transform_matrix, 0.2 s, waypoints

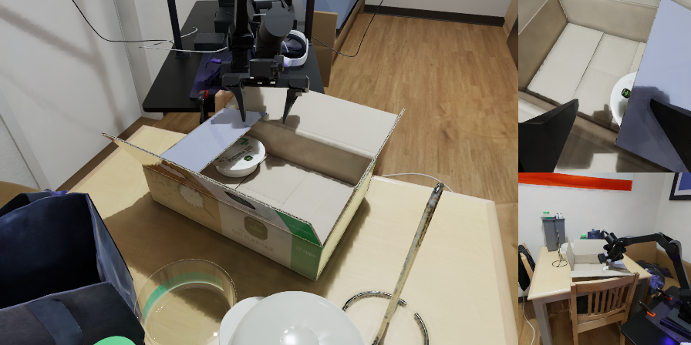R 536 78 135, 61 -7 -79, -17 -98 -5, 86. Camera 1230 71 562, -76 0 -65, 0 100 -1
matrix: 0.774 -0.173 0.609 0.536 -0.166 -0.984 -0.069 0.078 0.611 -0.048 -0.790 0.135; gripper: 0.086

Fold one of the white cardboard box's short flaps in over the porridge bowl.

matrix: 0.770 -0.180 0.612 0.540 -0.173 -0.982 -0.070 0.082 0.614 -0.052 -0.788 0.110
